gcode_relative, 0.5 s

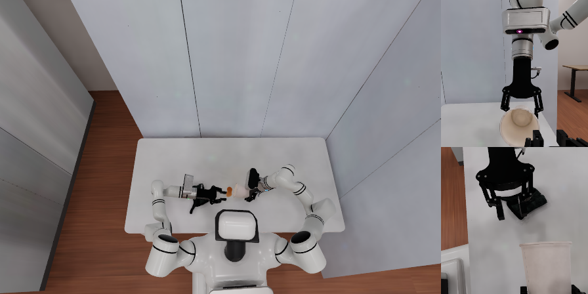R 306 -96 185, 7 37 -93, 98 -19 0, 56. L 285 28 214, -6 -98 -19, -100 6 -2, 28. Camera -88 43 1398, 48 0 -88, -2 -100 -1

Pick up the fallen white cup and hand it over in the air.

T1 G91 G1 X-1.2 Y1.2 Z2.3 A0.1 B0.2 C1.0 S44.6
T2 G91 G1 X-0.1 Y0.0 Z-0.2 A0.0 B0.0 C0.0 S28.1
